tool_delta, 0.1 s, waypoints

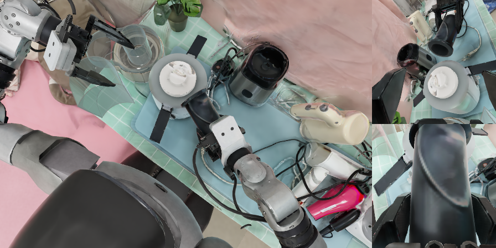R 54 584 108, -42 59 69, 85 -1 53, 53. L -125 464 200, 84 43 -32, -53 55 -65, 79. Camera 765, 0 98 19, 100 0 0

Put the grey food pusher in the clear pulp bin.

R599460507526505465487 L499499500500500500501
